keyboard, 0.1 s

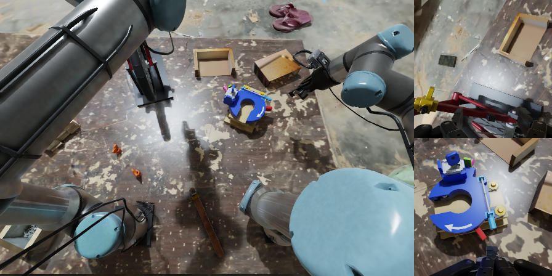R 355 562 406, -27 94 21, 62 0 79, 0. L -177 358 577, -7 86 50, 52 46 -72, 76. Camera 780, 2 93 36, 100 -2 0

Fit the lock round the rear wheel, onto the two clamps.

L> d25 s8 k2 q2 l1
